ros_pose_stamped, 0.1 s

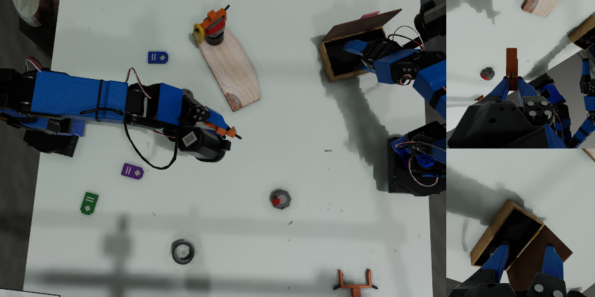R 172 -211 99, 38 23 -90, 43 81 39, 43. L 18 19 129, 3 -72 -69, 83 -36 41, 11. Camera -118 1 722, 16 2 -99, 12 -99 0
right_pose: {position: {x: 0.1715, y: -0.2113, z: 0.0985}, orientation: {x: 0.259, y: 0.938, z: 0.165, w: 0.158}}
right_gripper: {position: 0.0430}
left_pose: {position: {x: 0.0180, y: 0.0187, z: 0.1289}, orientation: {x: 0.807, y: 0.441, z: -0.176, w: 0.352}}
left_gripper: {position: 0.0112}

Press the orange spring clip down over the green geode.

right_pose: {position: {x: 0.1914, y: -0.2354, z: 0.0960}, orientation: {x: 0.256, y: 0.944, z: 0.131, w: 0.163}}
right_gripper: {position: 0.0440}
left_pose: {position: {x: 0.0150, y: 0.0187, z: 0.1291}, orientation: {x: 0.753, y: 0.527, z: -0.215, w: 0.331}}
left_gripper: {position: 0.0000}
